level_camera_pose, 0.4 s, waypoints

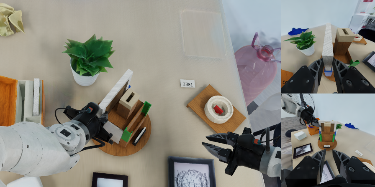R 377 938 364, -75 51 43, 49 -1 87, 20. L 70 991 455, 44 58 68, 84 -1 -54, 18. Camera 1170, 17 87 47, 98 -19 0
R594734341425551543549499587020 L518748364544558568584499446018

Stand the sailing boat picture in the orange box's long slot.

L518714364545557569584500445000
